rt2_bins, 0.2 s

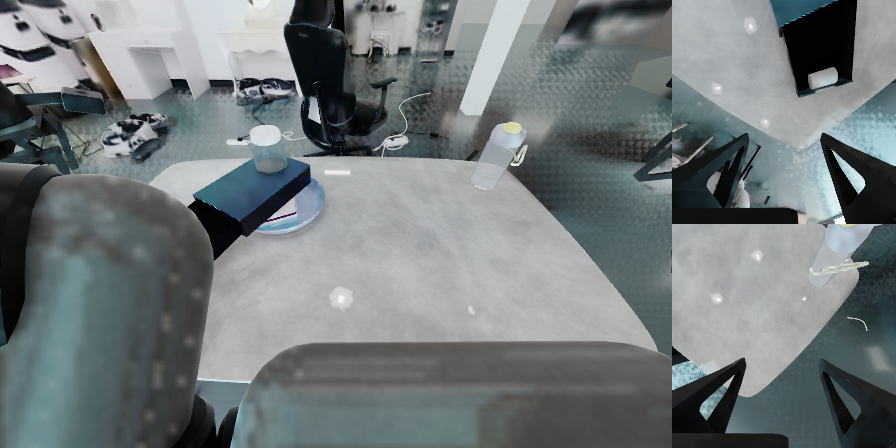R 410 -471 234, 34 28 -90, 64 -77 0, 89. L 391 489 227, 6 -7 -100, -79 -62 0, 89. Base. Camera 65 59 447, 70 -1 -72, -1 -100 0

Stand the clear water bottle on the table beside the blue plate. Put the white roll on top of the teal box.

0 128 128 128 128 128 128 2 128 128 128 128 128 128 3 136 129 128
